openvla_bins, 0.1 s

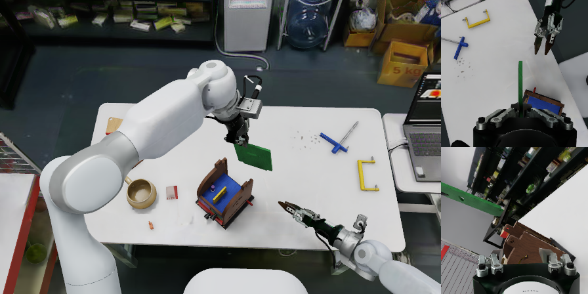R 202 179 1174, -76 -44 49, 48 14 87, 62. L 73 -4 1062, 29 45 85, -38 86 -33, 6. Camera 1338, -2 -46 -89

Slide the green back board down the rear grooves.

119 132 129 127 130 131 179 126 128 133 127 128 136 0
